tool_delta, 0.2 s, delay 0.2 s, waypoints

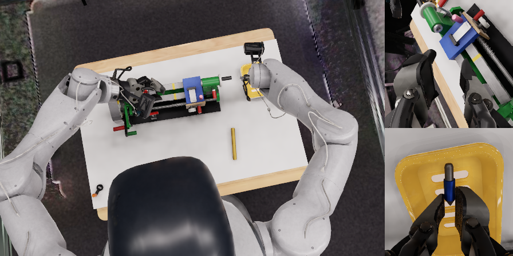R 234 1341 390, -1 97 26, 100 0 4, 11. L -101 1148 284, 84 53 8, -32 62 -71, 24. Camera 1361, 0 99 15, 100 0 0

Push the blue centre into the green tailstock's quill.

R500500493500500498489 L501501500500500500501
